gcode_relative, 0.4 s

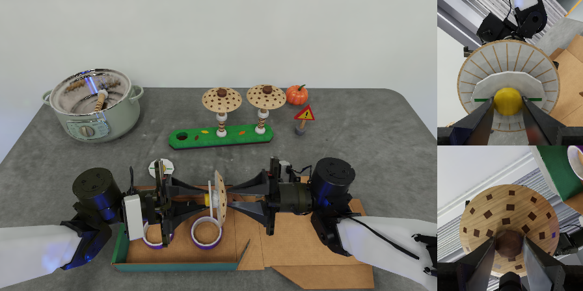R 308 -61 173, 2 100 -2, -54 0 -84, 26. L 304 -4 174, 11 -99 -2, -64 -6 -77, 26. Camera 73 -34 605, 65 0 -76, 0 -100 0

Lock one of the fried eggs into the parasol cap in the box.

T1 G91 G1 X-1.5 Y1.7 Z0.2 A0.0 B0.1 C0.4 S0.0
T2 G91 G1 X-3.2 Y16.0 Z0.3 A-0.2 B-0.1 C-0.4 S0.0
